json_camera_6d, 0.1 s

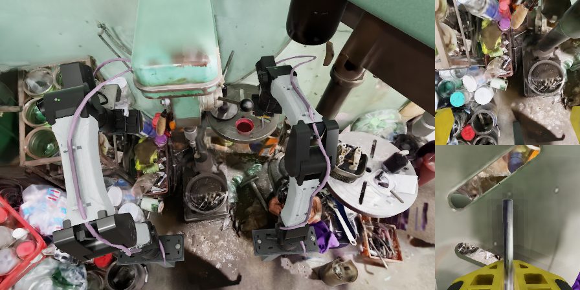R 166 -112 892, 2 30 95, 100 6 -4, 7. L -279 -54 683, -2 7 100, 100 -6 2, 94. Camera 1245, 0 -52 -85
{"right": {"position": [0.166, -0.112, 0.892], "rotation": [0.066, -0.951, 0.301, 0.998, 0.056, -0.042], "gripper": 0.007}, "left": {"position": [-0.279, -0.054, 0.683], "rotation": [-0.066, -0.995, 0.071, 0.998, -0.065, 0.022], "gripper": 0.094}}

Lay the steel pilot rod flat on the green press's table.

{"right": {"position": [0.165, -0.112, 0.889], "rotation": [0.071, -0.951, 0.300, 0.997, 0.063, -0.038], "gripper": 0.000}, "left": {"position": [-0.279, -0.054, 0.683], "rotation": [-0.066, -0.995, 0.071, 0.998, -0.065, 0.022], "gripper": 0.094}}
